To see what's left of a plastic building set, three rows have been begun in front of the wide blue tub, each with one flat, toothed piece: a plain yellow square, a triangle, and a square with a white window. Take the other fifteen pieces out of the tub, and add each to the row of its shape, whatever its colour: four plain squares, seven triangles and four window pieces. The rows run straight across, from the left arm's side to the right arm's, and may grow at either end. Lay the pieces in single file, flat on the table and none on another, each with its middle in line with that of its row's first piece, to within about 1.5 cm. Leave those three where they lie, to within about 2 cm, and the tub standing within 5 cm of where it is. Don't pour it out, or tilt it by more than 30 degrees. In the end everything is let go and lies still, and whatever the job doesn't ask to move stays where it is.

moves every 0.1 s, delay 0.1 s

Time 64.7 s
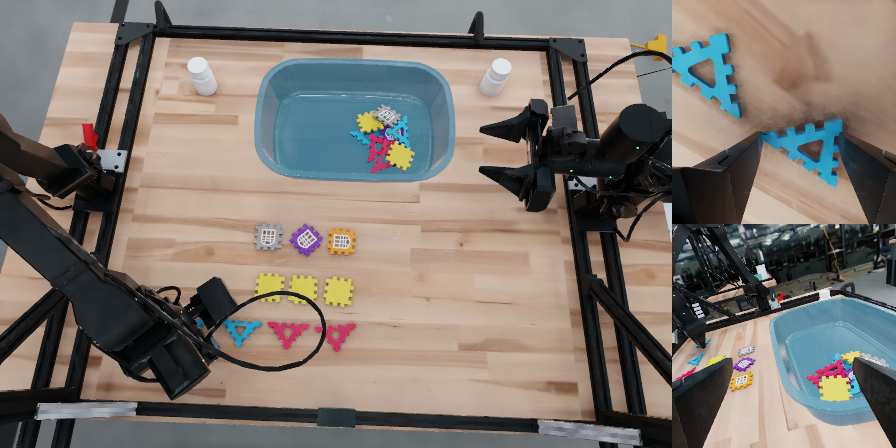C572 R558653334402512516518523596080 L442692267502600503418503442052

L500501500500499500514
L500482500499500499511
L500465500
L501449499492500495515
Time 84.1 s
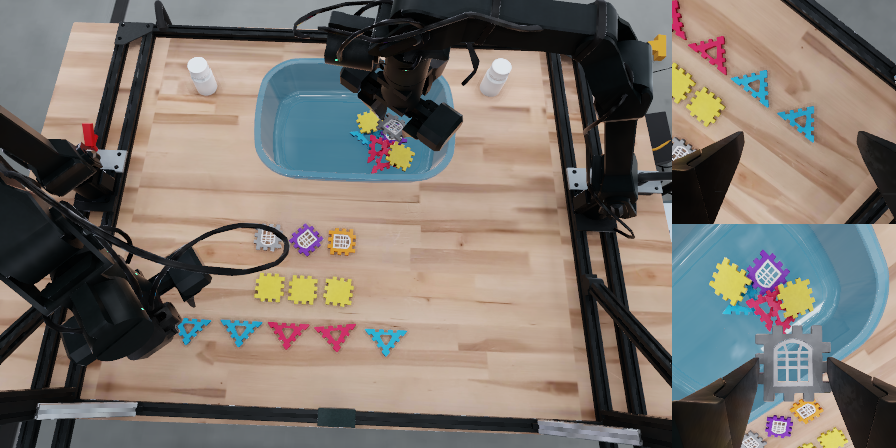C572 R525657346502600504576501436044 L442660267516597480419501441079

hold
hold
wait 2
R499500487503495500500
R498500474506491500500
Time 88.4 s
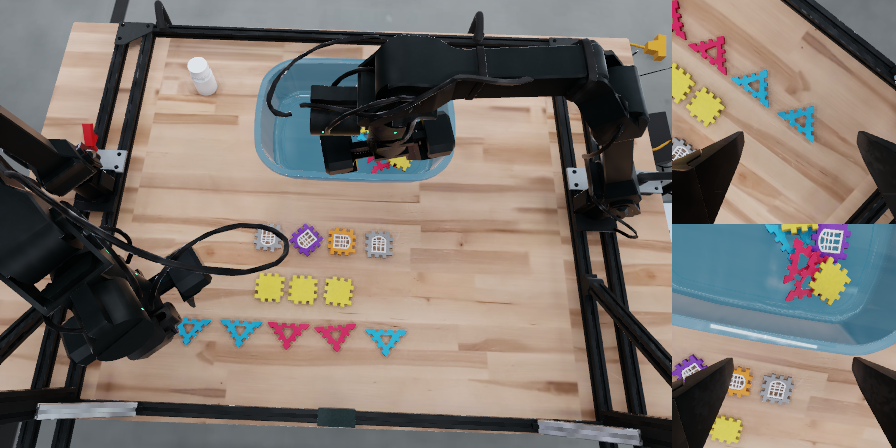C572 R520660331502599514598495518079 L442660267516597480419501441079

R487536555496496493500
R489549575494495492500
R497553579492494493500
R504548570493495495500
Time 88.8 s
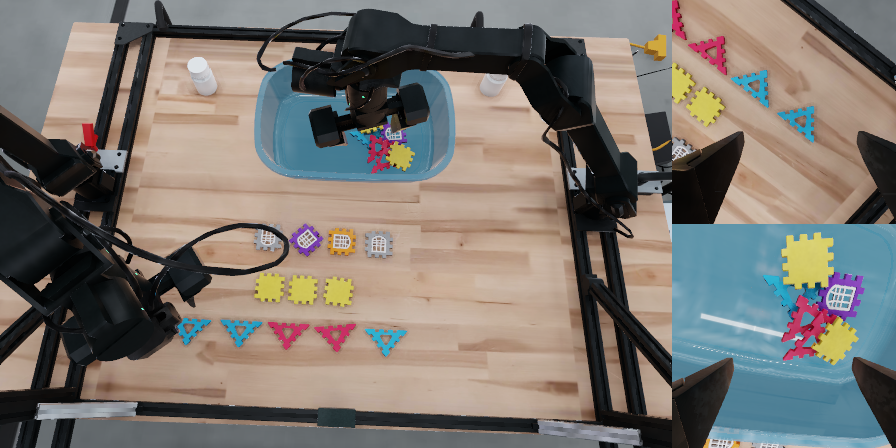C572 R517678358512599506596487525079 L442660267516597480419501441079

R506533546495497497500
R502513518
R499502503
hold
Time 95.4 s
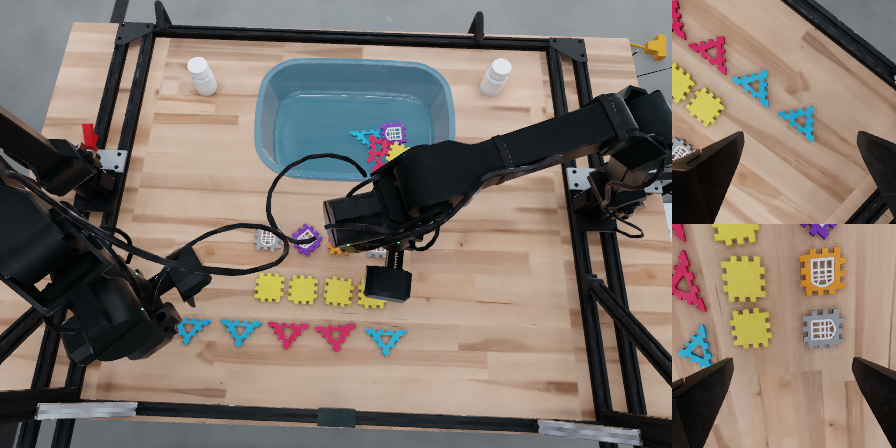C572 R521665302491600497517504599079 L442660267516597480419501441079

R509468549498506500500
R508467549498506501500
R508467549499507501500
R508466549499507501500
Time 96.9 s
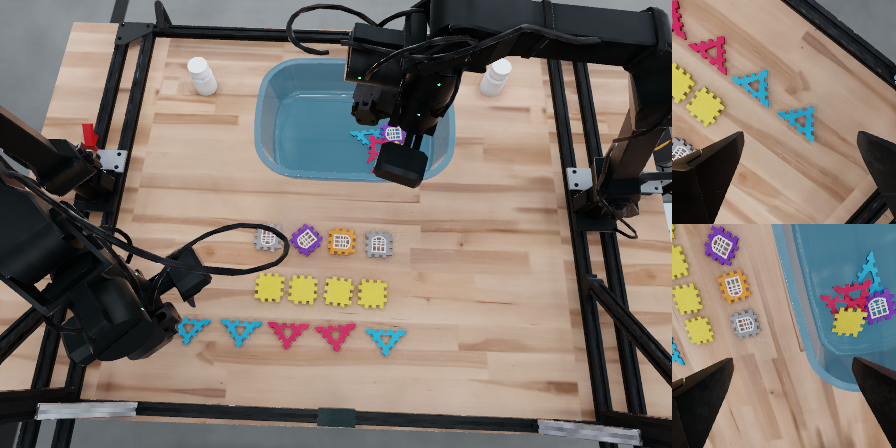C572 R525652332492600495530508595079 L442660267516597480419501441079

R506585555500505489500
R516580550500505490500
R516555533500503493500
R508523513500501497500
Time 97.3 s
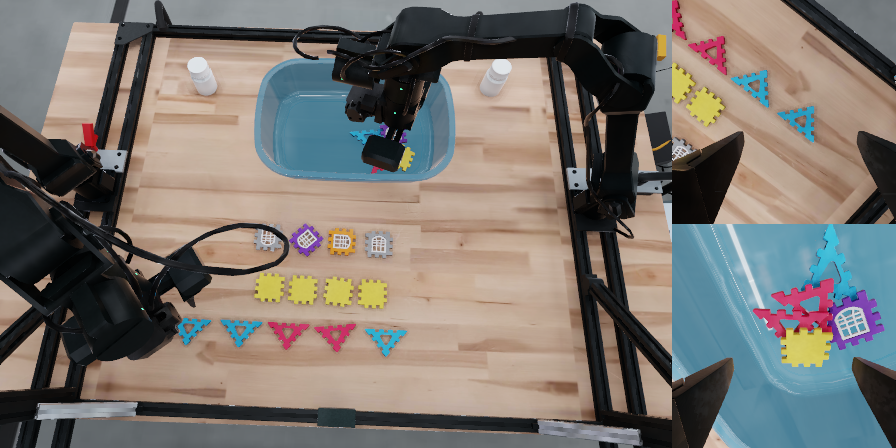C572 R529682352505600495537503593079 L442660267516597480419501441079

R501504503
hold
hold
hold
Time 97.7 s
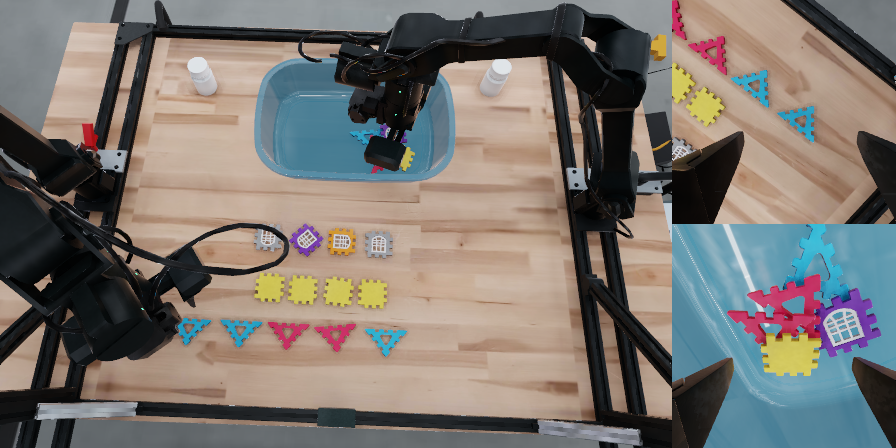C572 R530683352505600495537503593079 L442660267516597480419501441079

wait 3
R501514499502499499481
R501527498503499498481
R501522498502499499488
R500510499
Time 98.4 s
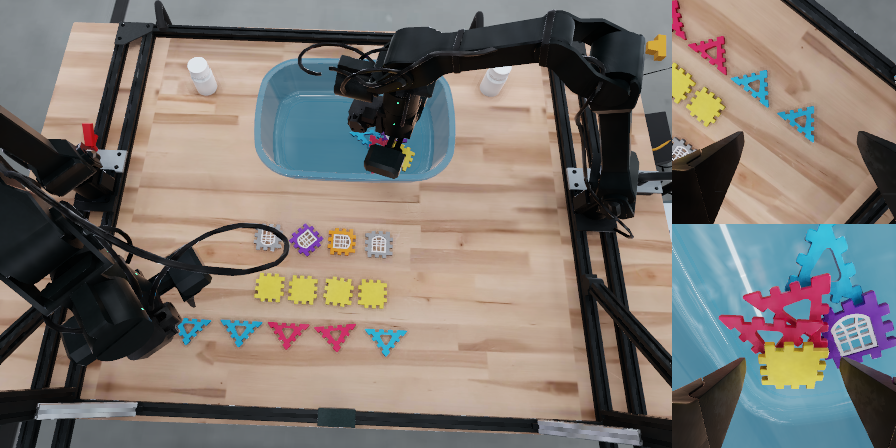C572 R530690351507600497535500594061 L442660267516597480419501441079

R499502500500500500476
R499501500500500500476
R500500500500500500486
R500500500500500500494
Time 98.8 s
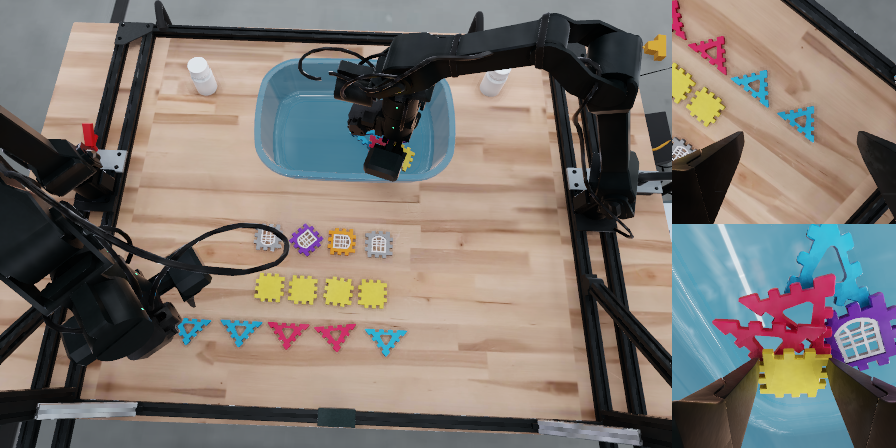C572 R530690351507600497535500594044 L442660267516597480419501441079

R500500500500500500494
R500500500500500500494
R500482500500499500504
R501464500500498499500
R501451488499492498500
R501449476499487497500
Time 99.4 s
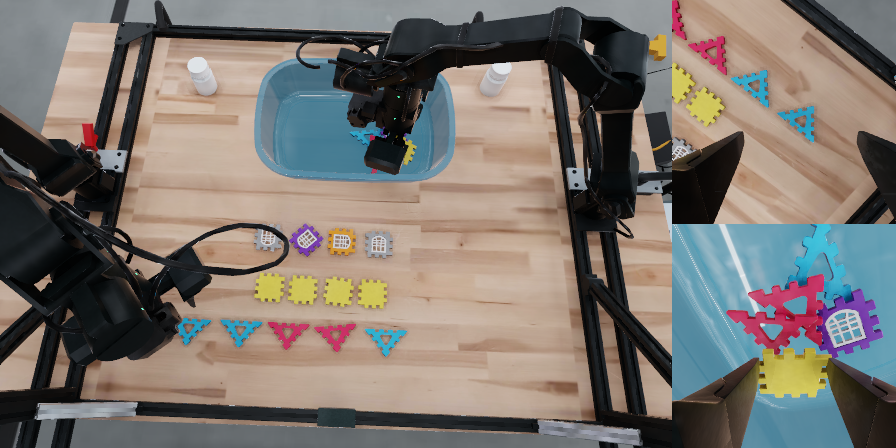C572 R530679350508600497532500595044 L442660267516597480419501441079

R501455462498484496500
R501462454498484496500
R501480470499490497500
R500494490499497499500
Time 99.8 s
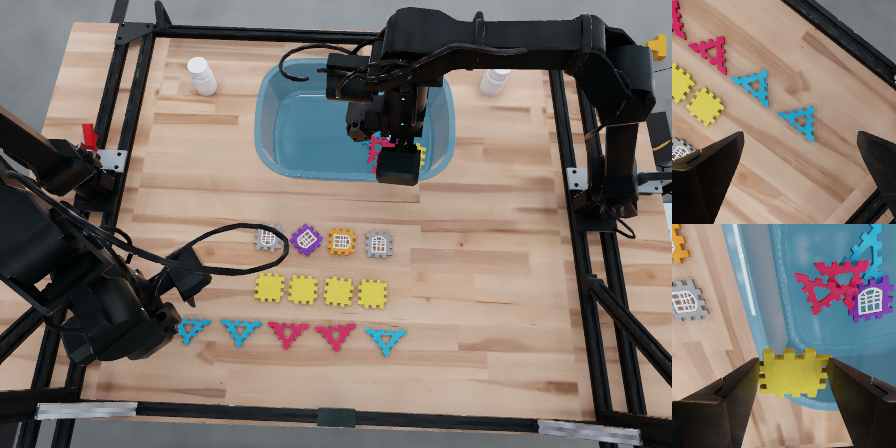C572 R530663335513599497512502599044 L442660267516597480419501441079

hold
hold
hold
hold
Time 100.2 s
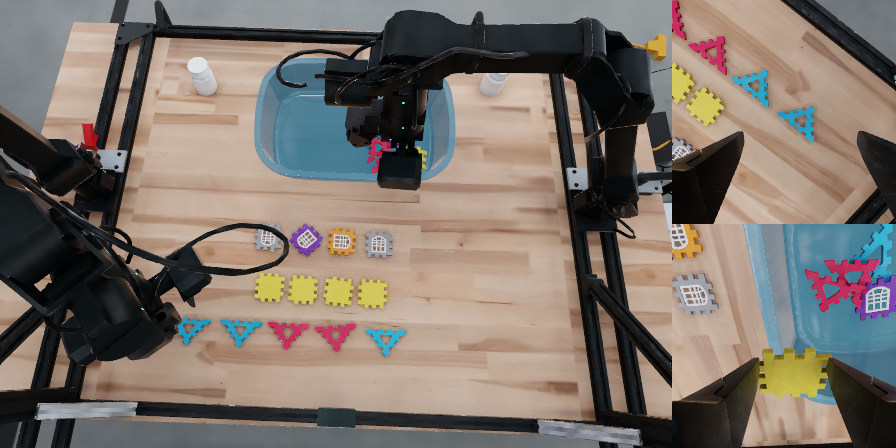C572 R530664336514599497513502599044 L442660267516597480419501441079

hold
R499500486
R499501472500498501500
R500501464
R500501465499498501500
R500502466
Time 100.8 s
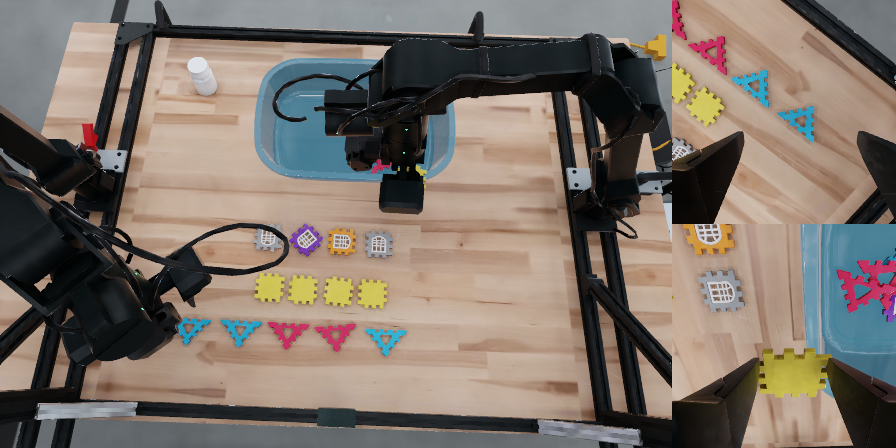C572 R530664323513599497510502599044 L442660267516597480419501441079

R499504466498499500500
R499508467
R499511467498498499500
R500515469499498498500
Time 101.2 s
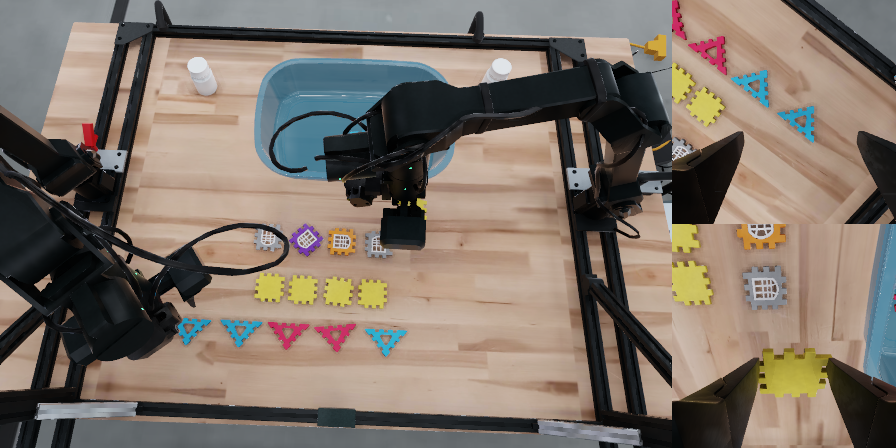C572 R529667310513599496509503600044 L442660267516597480419501441079

R500516469499498498500
R500518470499499497500
R500519471499498497500
R500520472500498496500
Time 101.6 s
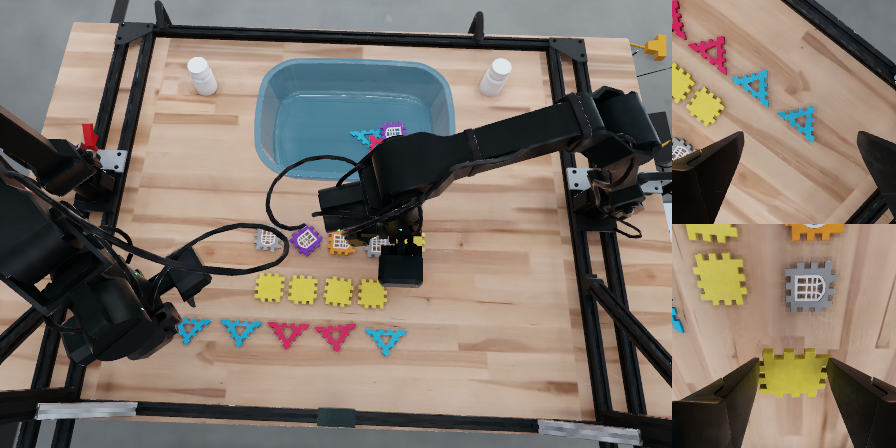C572 R530674298517598495506504600044 L442660267516597480419501441079

R499519471500498496500
R500520472500499495500
R500521473500499495500
R500525478500499496500
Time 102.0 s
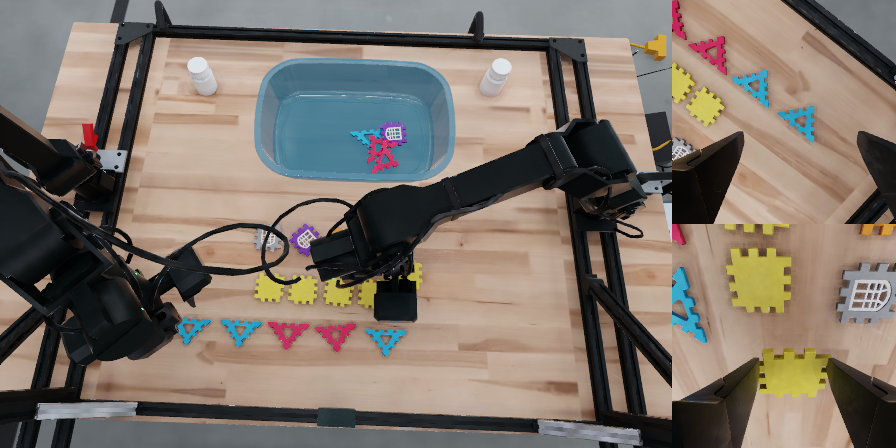C572 R529682287522597496504504600044 L442660267516597480419501441079

R500528482501500497500
R500522491
R500515497
R500506500500500500517
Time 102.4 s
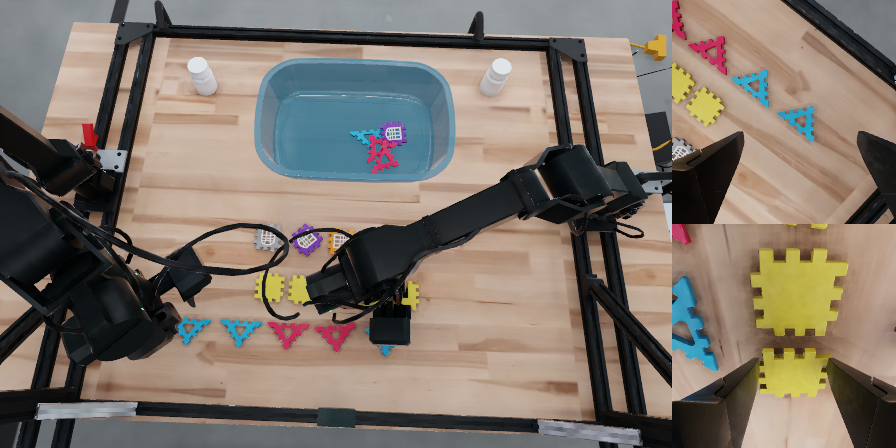C572 R529691283525597497504502600044 L442660267516597480419501441079

R500502501500500500517
R501481500499501500512
R501465500
R499452511497508504521
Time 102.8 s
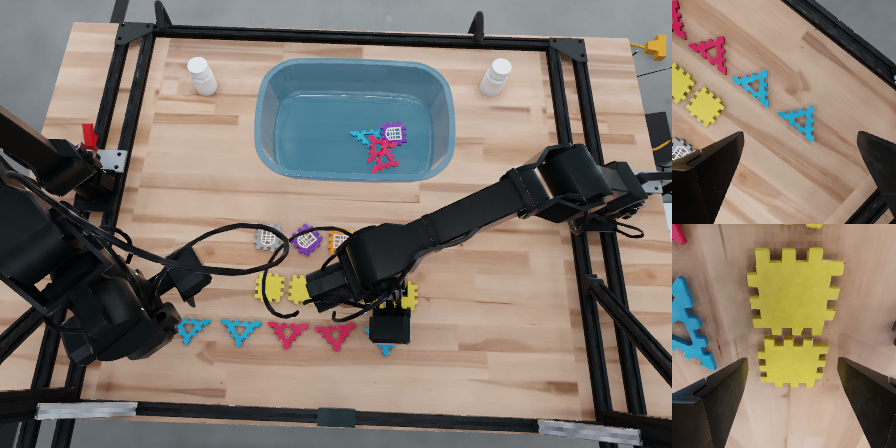C572 R529685283525597496505503600059 L442660267516597480419501441079

R499449522496515506521
R497456537495519507513
R496463545495518507500
R499481529497510503500
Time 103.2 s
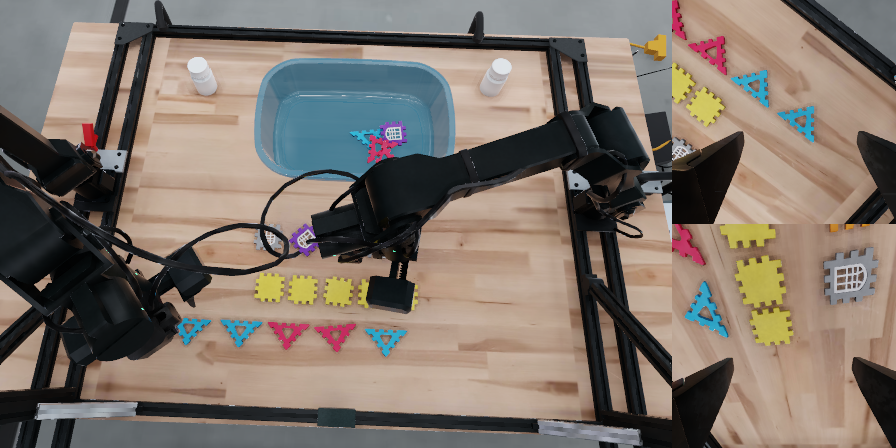C572 R528667296515598486527510596079 L442660267516597480419501441079

R499494509499503501500
R501500497
R500500499
hold
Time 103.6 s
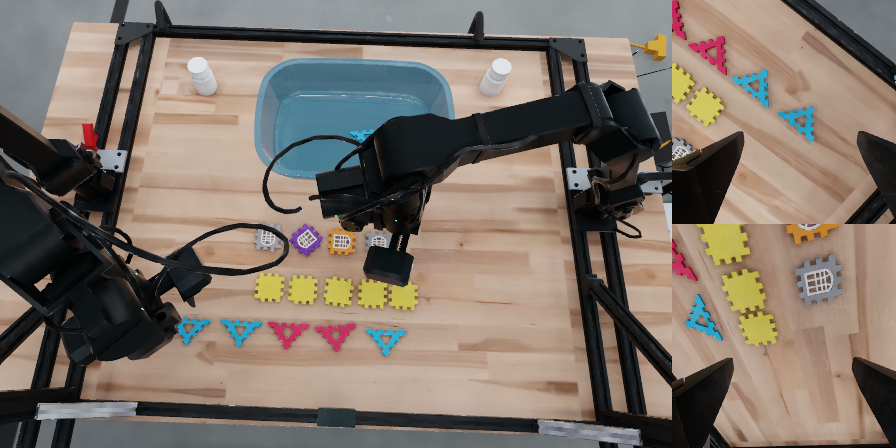C572 R528665298513598485529511595079 L442660267516597480419501441079

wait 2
R499500506500503500500
R494500523499511499500
R489500545498521498500
R487498564497529498500
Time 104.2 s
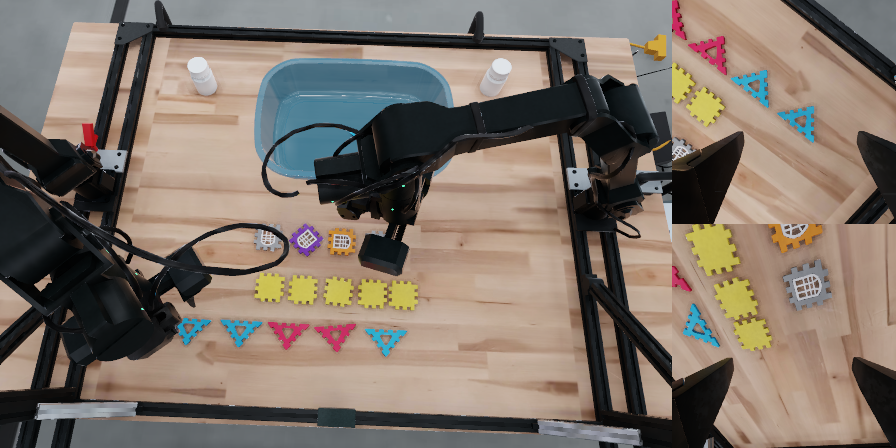C572 R526666307512598482542512590079 L442660267516597480419501441079

R490499574496533498500
R495499577496534498500
R500499571497531499500
R505499558497525499500
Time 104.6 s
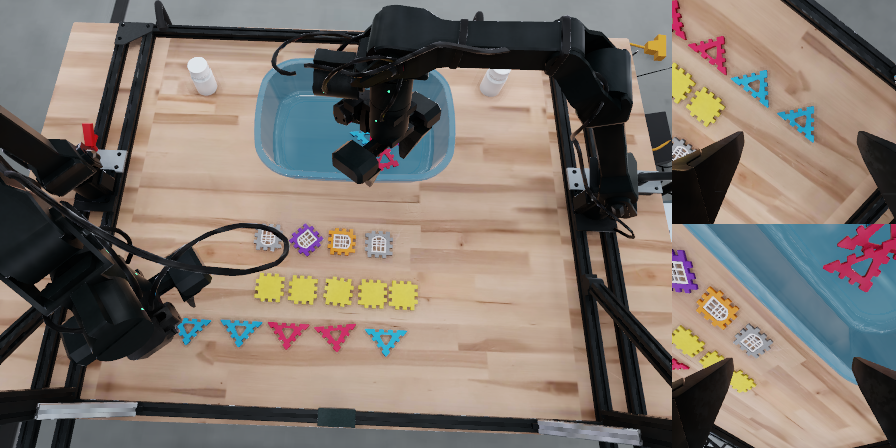C572 R523665337504596474578514561079 L442660267516597480419501441079

R505499535498516499500
R502500514499506499500
R500500502
hold
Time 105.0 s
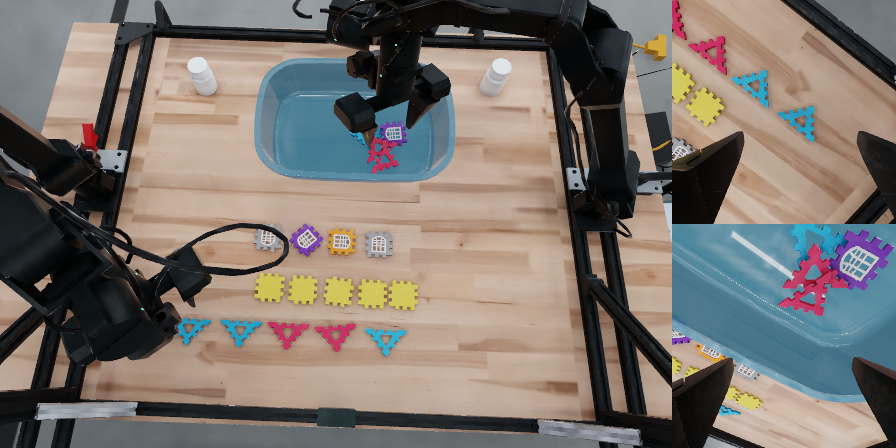C572 R524665346501596471586514550079 L442660267516597480419501441079

hold
hold
R498523501499500496500
R498566501497501487500
R502578499496500484500
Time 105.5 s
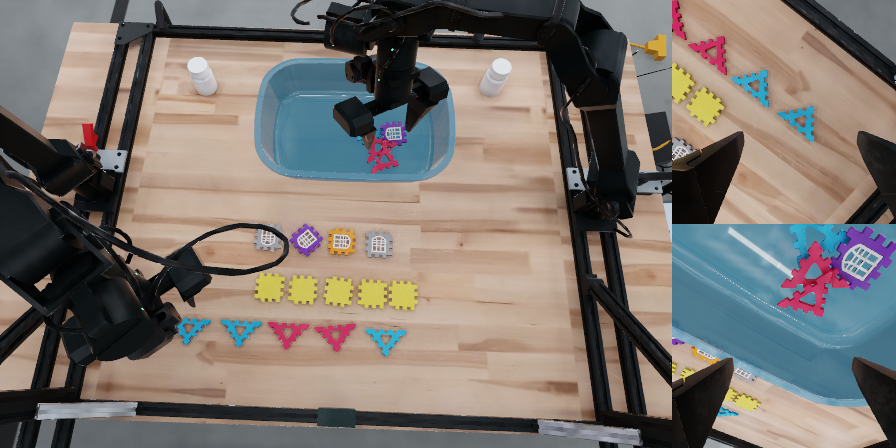C572 R524676346508595469586509550079 L442660267516597480419501441079

R503545499498500491500
R501510500
hold
hold
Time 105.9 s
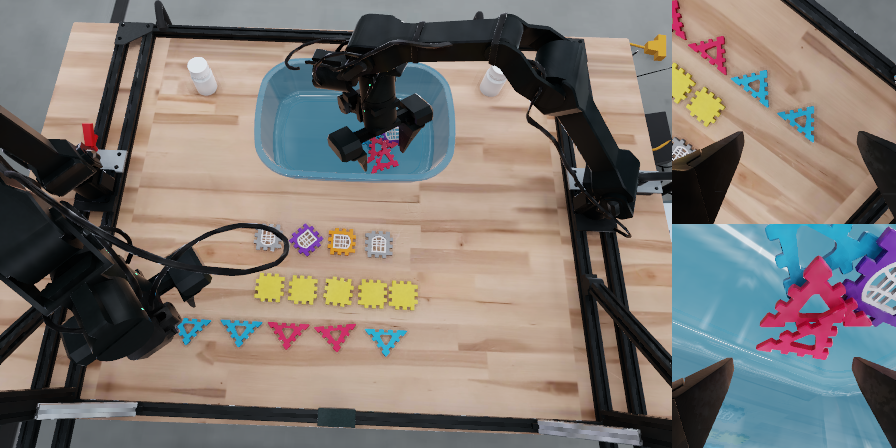C572 R525687346515594468587503550079 L442660267516597480419501441079

hold
R500502499502500497487
R501504498503499494487
R501508498503500495491
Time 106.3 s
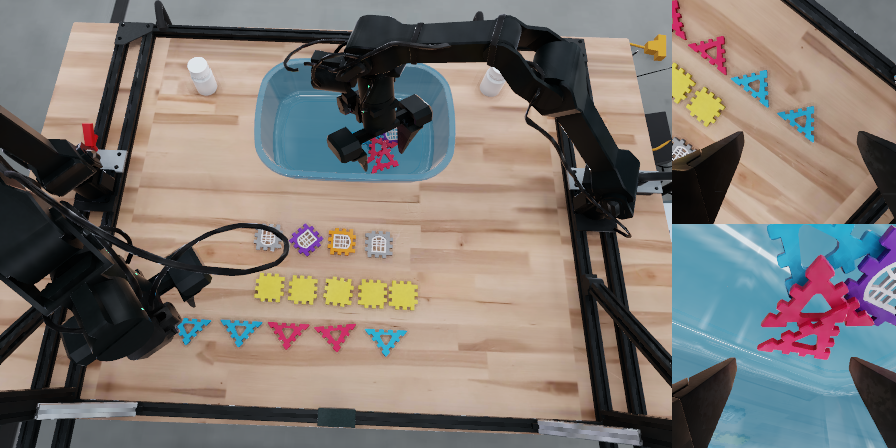C572 R525688345519594470587499550068 L442660267516597480419501441079

R502512498
R502510498
R501506499
R501502499500499500479
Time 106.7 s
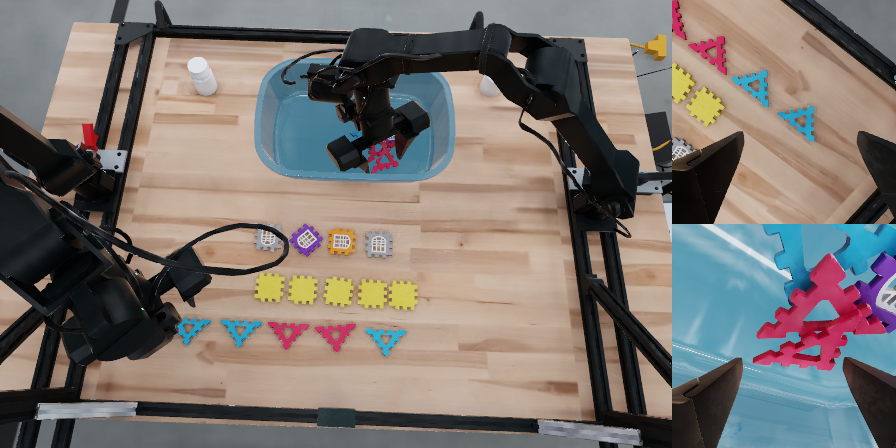C572 R525692344521593471587496550067 L442660267516597480419501441079

R501501500500500500479
R500500500500500500487
R500500500500500500494
R499499501500500500494
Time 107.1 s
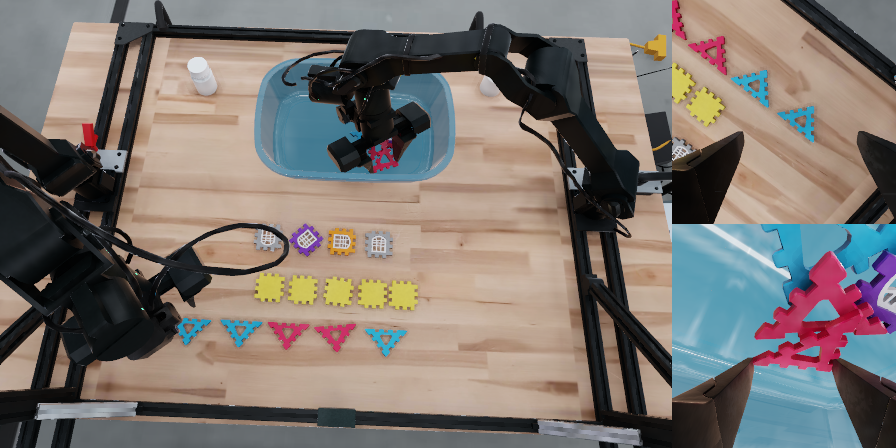C572 R525692344521593471587496550052 L442660267516597480419501441079

R500500501500500500494
R500482500500499503504
R500464499500498506500
R500449495501496513500
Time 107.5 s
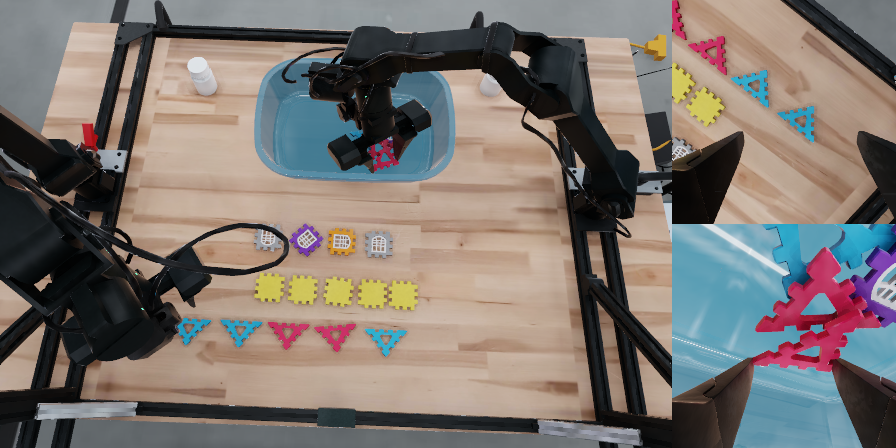C572 R525685344518594471586499551052 L442660267516597480419501441079

R501444491502494518500
R501466493501496512500
R500489497500499504500
hold
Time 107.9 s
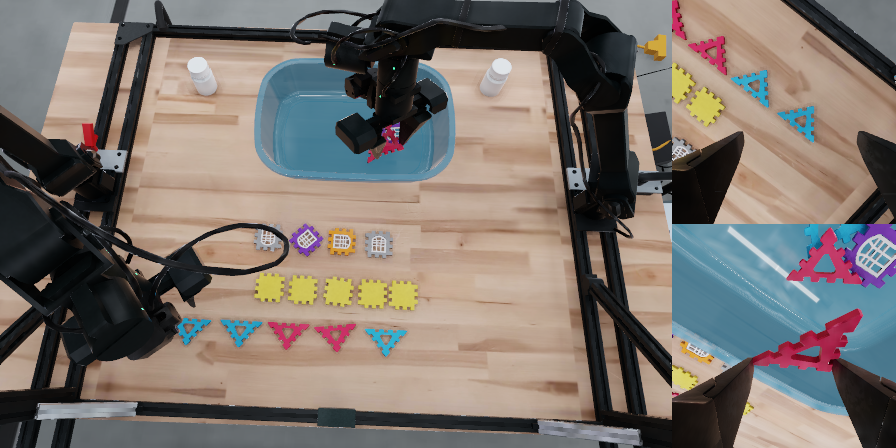C572 R525671342504596473582512555052 L442660267516597480419501441079

hold
hold
hold
R502495488499499499500
R504489475498497497500
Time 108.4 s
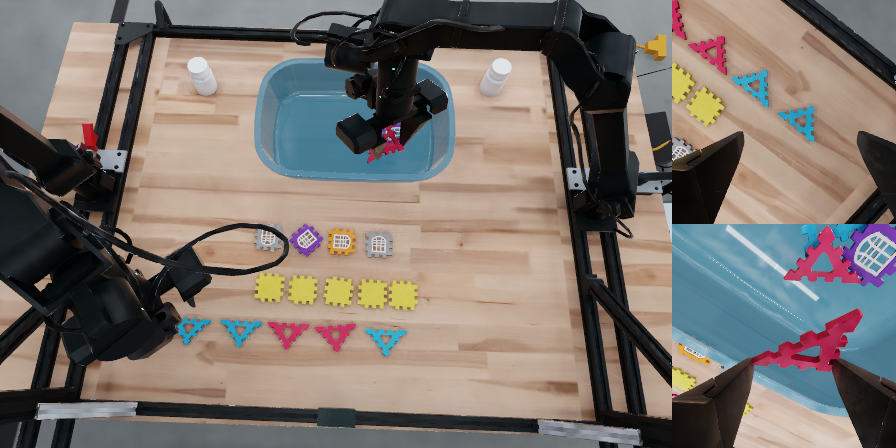C572 R525671341504596473583512555052 L442660267516597480419501441079

R506490467498496496500
R506493467498497496500
R507499467498497496500
R506503466498497497500
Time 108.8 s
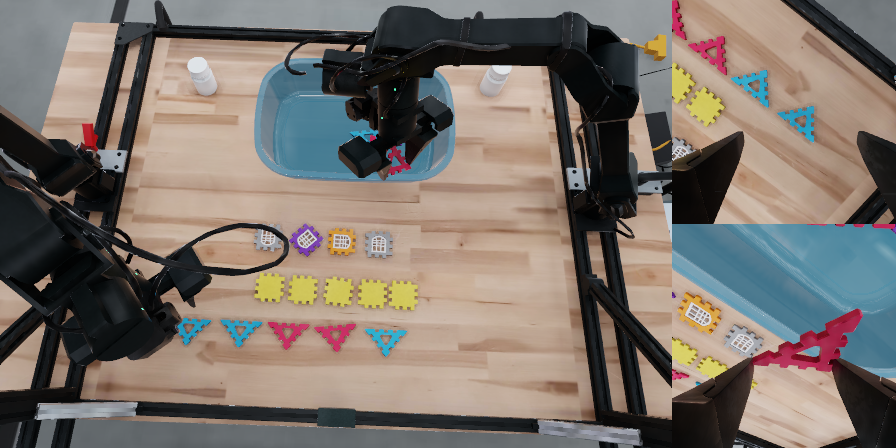C572 R528668328511595471580509559052 L442660267516597480419501441079

R507506466498496497500
R506507467498497497500
R506508468498497496500
R505508468498497496500
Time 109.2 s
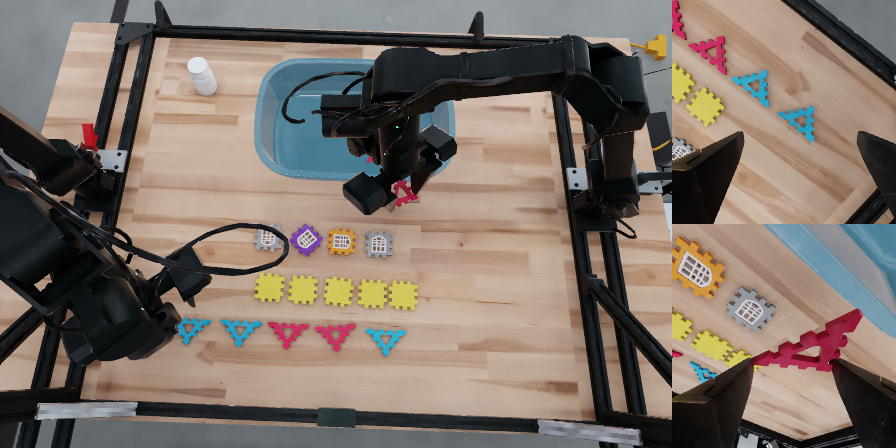C572 R530671314517594469578507562052 L442660267516597480419501441079

R506509467498496496500
R506509468498496497500
R506509468498497497500
R505509467498497497500
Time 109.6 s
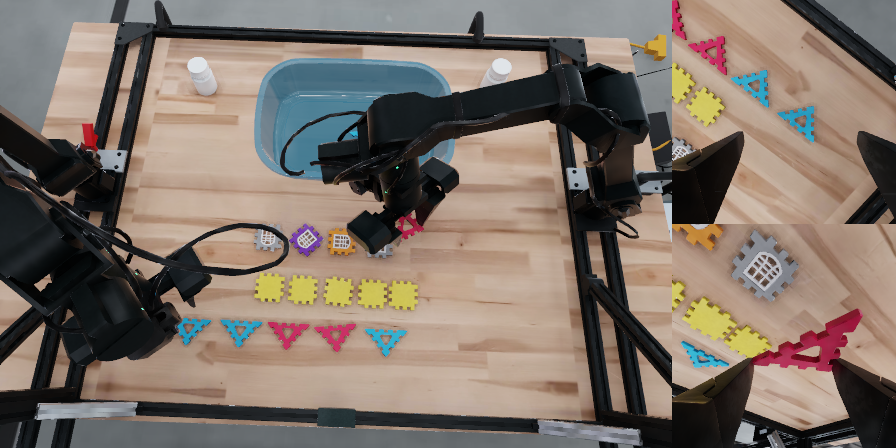C572 R533674301523592467575505566052 L442660267516597480419501441079

R506509467498497496500
R506509467498497496500
R506508467498497496500
R505508468498497497500
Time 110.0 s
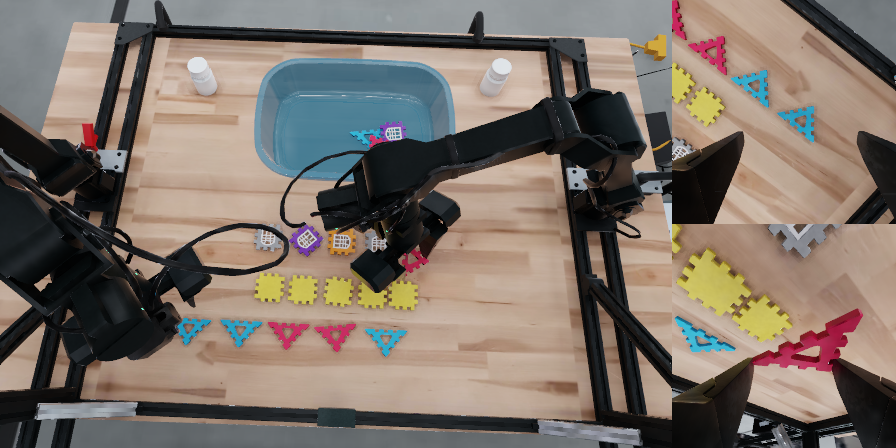C572 R535678288529590466572503569052 L442660267516597480419501441079

R505508468498496497500
R505508467498496497500
R506509467498497496500
R506509468498497496500
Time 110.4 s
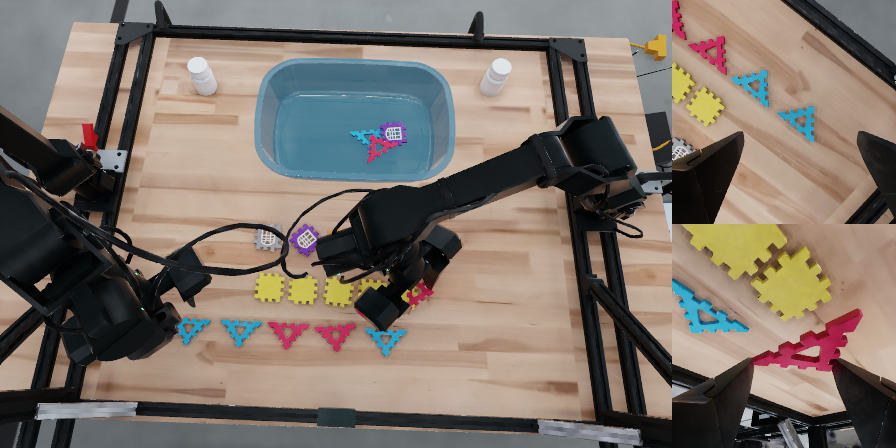C572 R538681275535587466569501573052 L442660267516597480419501441079

R505510468498497497500
R505511469498497497500
R504517473
R503522478
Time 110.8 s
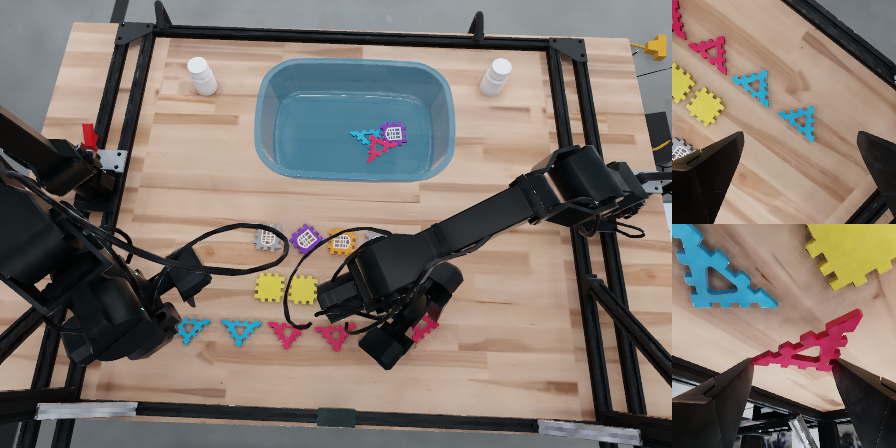C572 R540686263541585465566499576052 L442660267516597480419501441079

R501519489
R500514496
R500506500500500500515
R500501500500500500515
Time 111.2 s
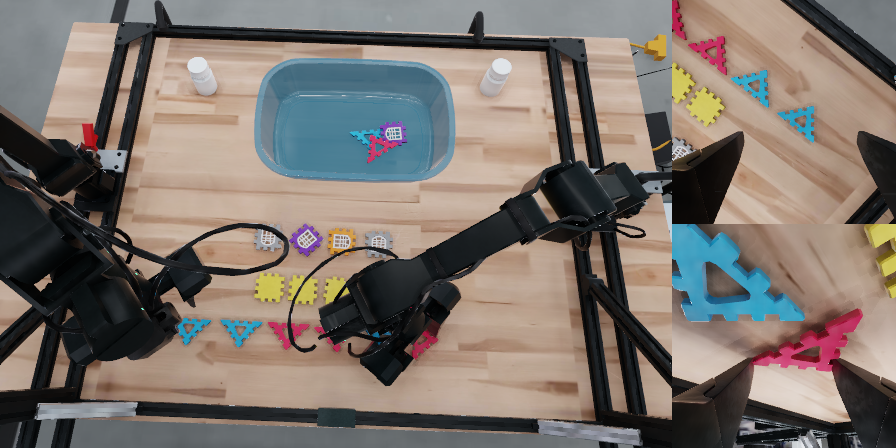C572 R540692260540585465566500575055 L442660267516597480419501441079

R500482500501501500511
R500464500501502501500
R498452512504507505515
R497449523507513508514
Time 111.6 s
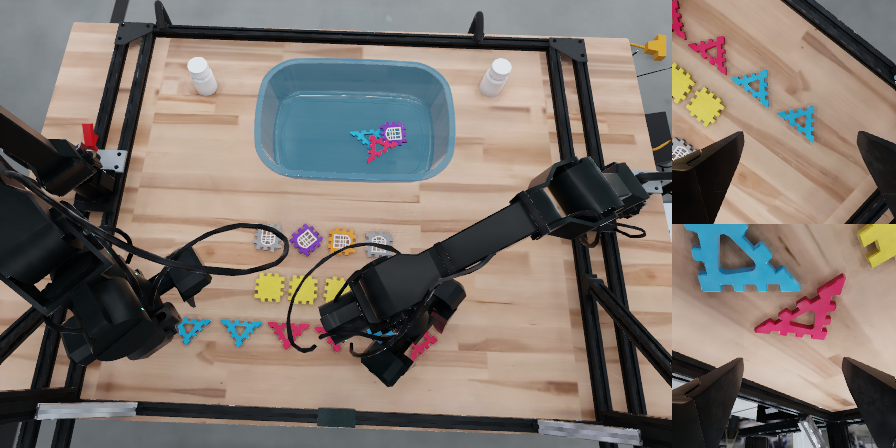C572 R540681261537586465568500573071 L442660267516597480419501441079

R495456538509516509509
R493464546509516509500
R492468551509515508500
R492467551509515509500
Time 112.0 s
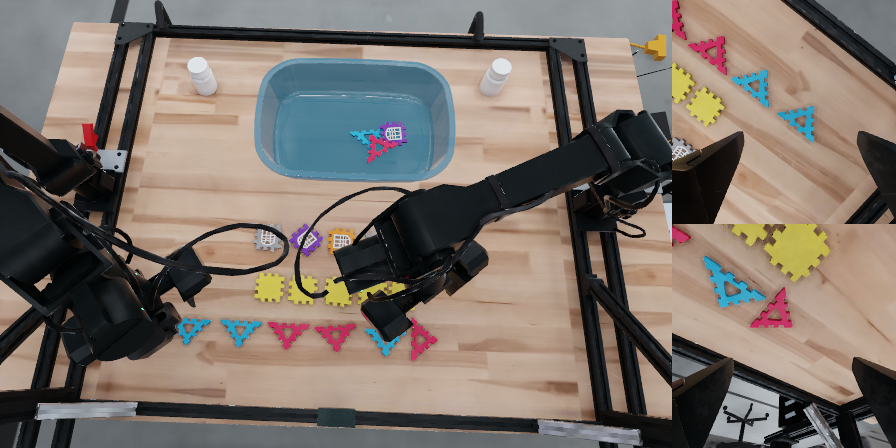C572 R537665278518594471582501557079 L442660267516597480419501441079

R493467550509515509500
R493467550509515509500
R493467550509515509500
R492467550510515509500
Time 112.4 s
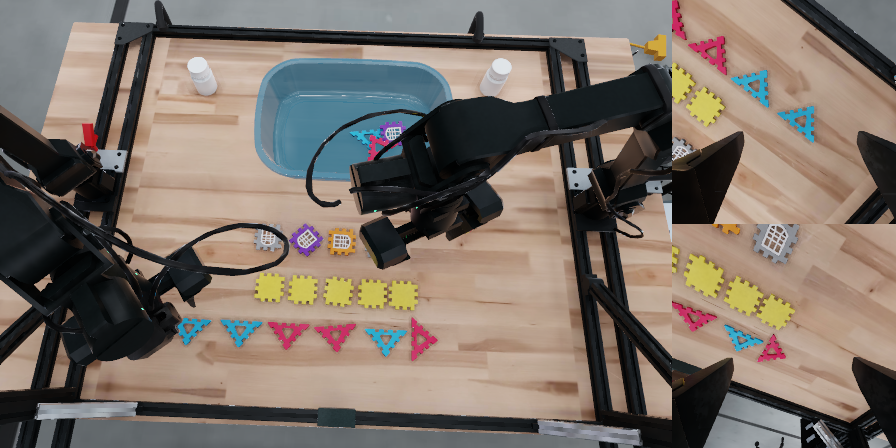C572 R534652298502598481592506539079 L442660267516597480419501441079

R495479530506510505500
R498493509502503502500
hold
hold
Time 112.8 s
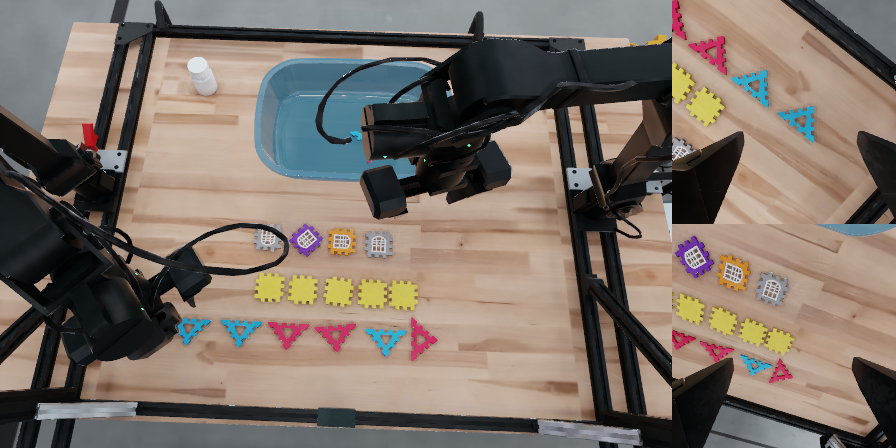C572 R533646305496599486595508531079 L442660267516597480419501441079

hold
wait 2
R497504506501502500500
R489516520503505501500
R479532539507510502500
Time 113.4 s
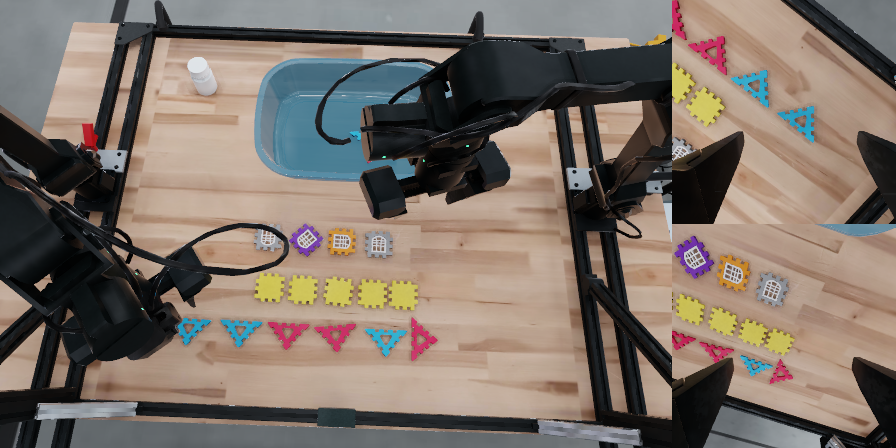C572 R531648308495599488595508529079 L442660267516597480419501441079

R475546557510514501500
R478555570512517501500
R486557576512517501500
R496556575512517500500
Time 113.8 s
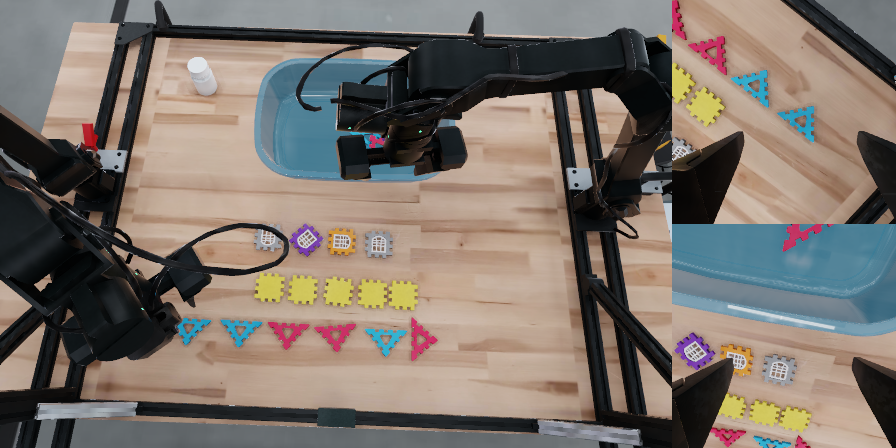C572 R523670334493600505599507509079 L442660267516597480419501441079

R505550568511516500500
R509539553509513500500
R507523532506507500500
R502509512503503500500
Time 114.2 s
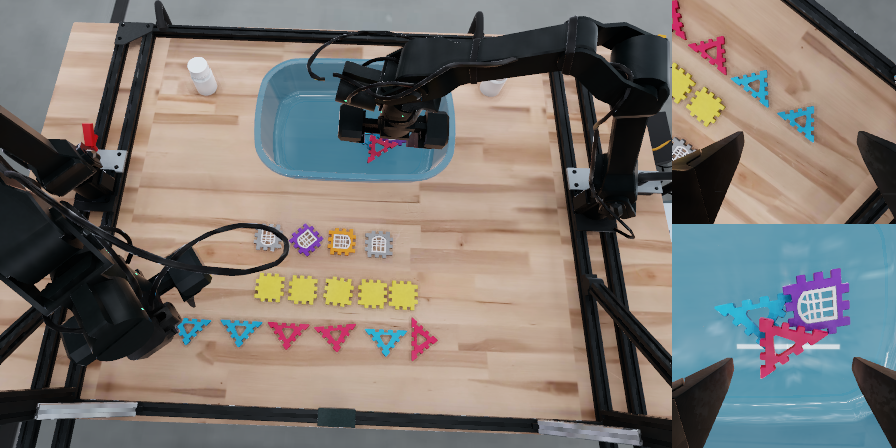C572 R526686356495598518600506493079 L442660267516597480419501441079

R500502502
hold
hold
hold
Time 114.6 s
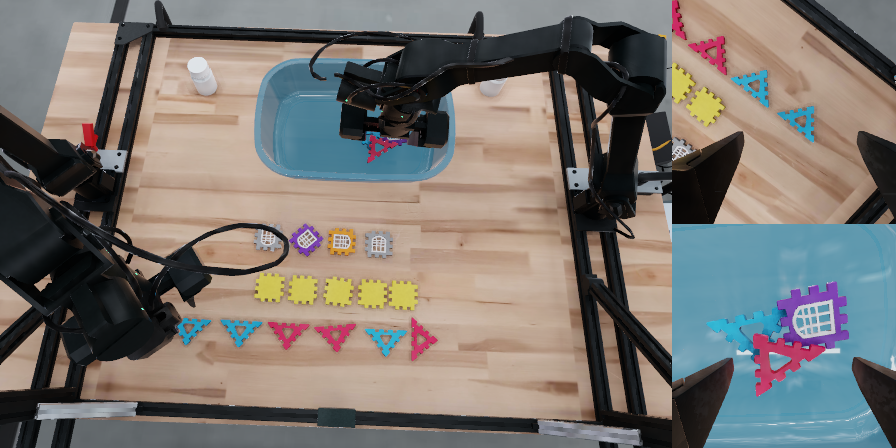C572 R526686356495598519600506493079 L442660267516597480419501441079

hold
R499510502499501500487
R497519504499501500487
R498517502499500499491
R499508500
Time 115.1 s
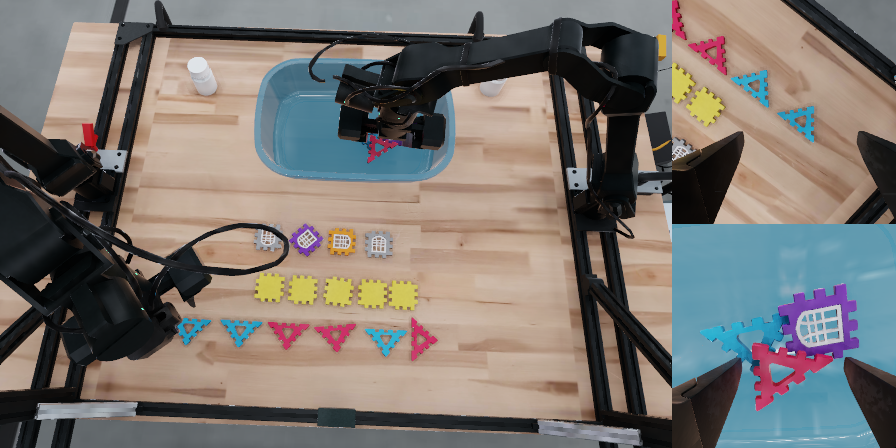C572 R525691357496598518599506491067 L442660267516597480419501441079

R500502499500500500478
R500500500500500500479
R500500499500500500487
R500500499500500500494
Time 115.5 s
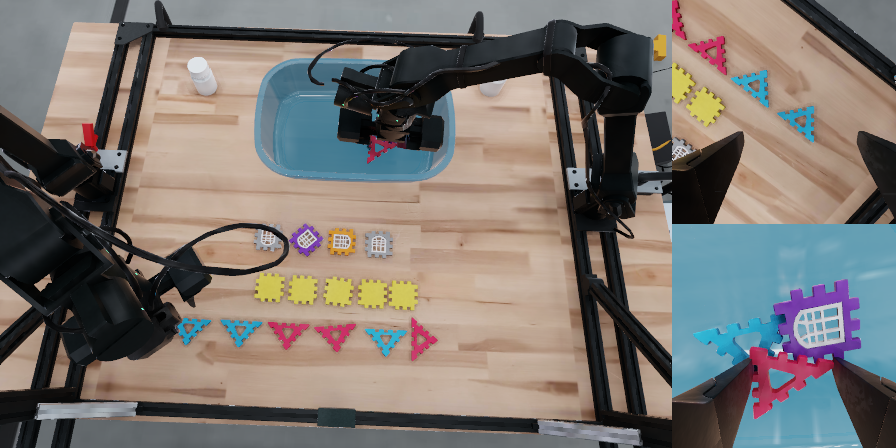C572 R525692357496598518599506491052 L442660267516597480419501441079

R500500499500500500494
R500500500500500500494
R501482501500499500504
R501464500499498500500
R503451489498492500500
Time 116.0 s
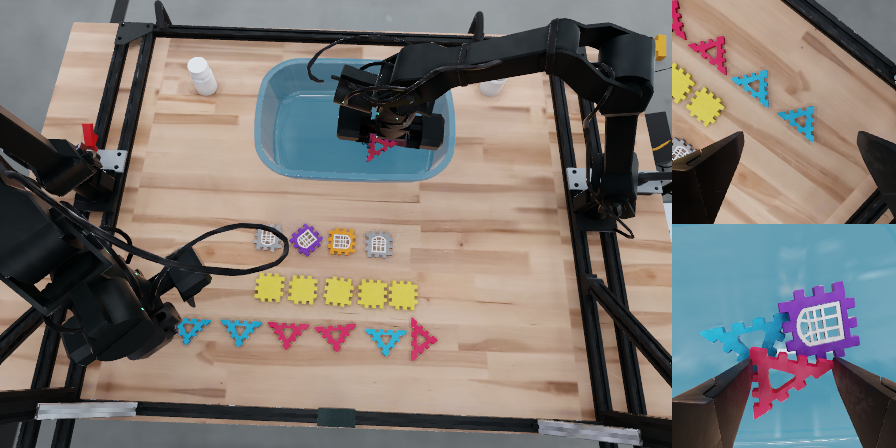C572 R525685357496598518600506492052 L442660267516597480419501441079

R508449478498486498500
R505468483499490499500
R502489494500496500500
hold
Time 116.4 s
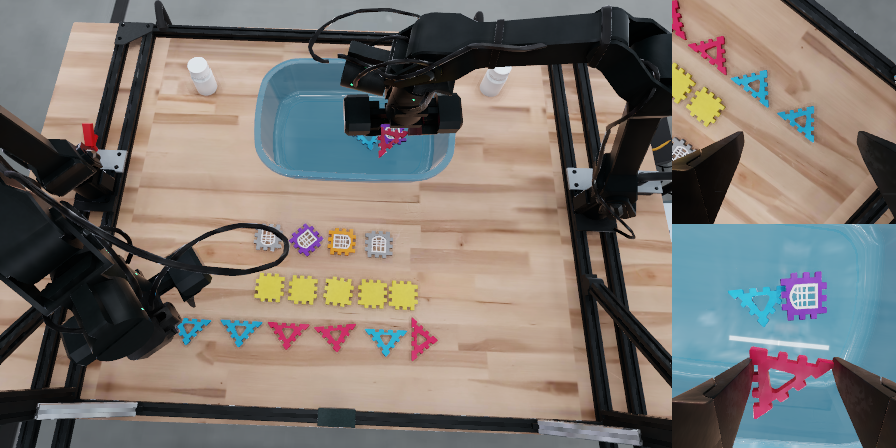C572 R527672351495599515600505505052 L442660267516597480419501441079

hold
hold
hold
R504494488499497499500
R508488476499493498500
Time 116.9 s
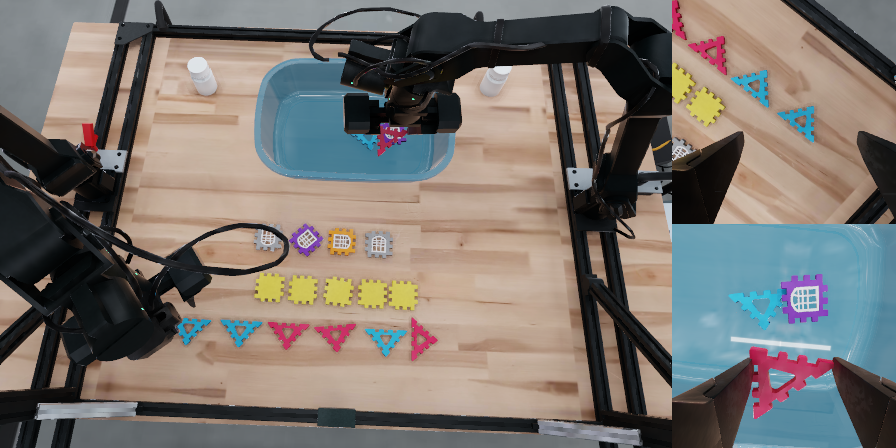C572 R527671351495599515600504506052 L442660267516597480419501441079

R510485469499491499500
R510485469499491499500
R510487469498491499500
R511489469498491498500
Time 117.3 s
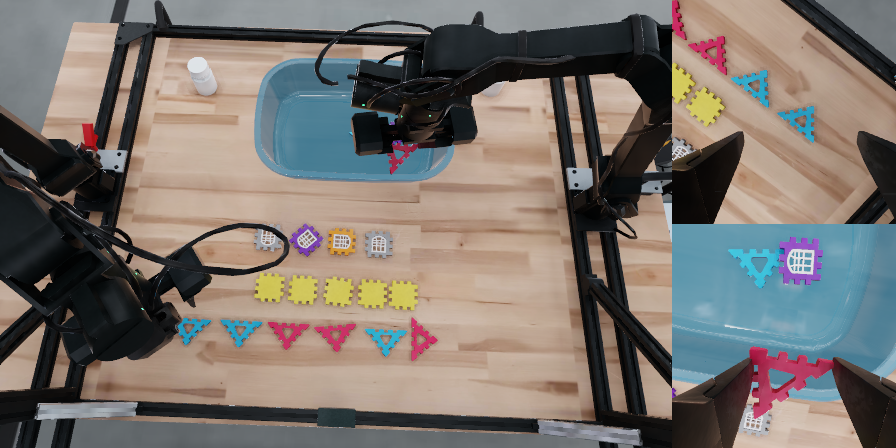C572 R531665338495599513598502518052 L442660267516597480419501441079

R511494467499491498500
R511498467499491498500
R511503467498491498500
R511506467498491498500
